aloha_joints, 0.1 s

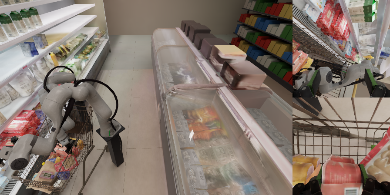R joints 38 73 25 -83 -19 160 -65, 327 245 53, -13 31 -94, 80 59 9, 68. L joints -5 17 23 -103 -66 85 36, 594 316 554, 0 -91 -42, -1 -42 91, 88. Camera 408 1348 1426, -57 -54 -62, -69 72 0
[-0.089, 0.299, 0.400, -1.806, -1.145, 1.489, 0.632, 1.00, 0.657, 1.268, 0.445, -1.442, -0.333, 2.800, -1.131, 0.78]

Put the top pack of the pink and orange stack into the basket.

[-0.089, 0.299, 0.400, -1.806, -1.145, 1.489, 0.632, 1.00, 0.664, 1.303, 0.431, -1.450, -0.334, 2.830, -1.123, 0.64]
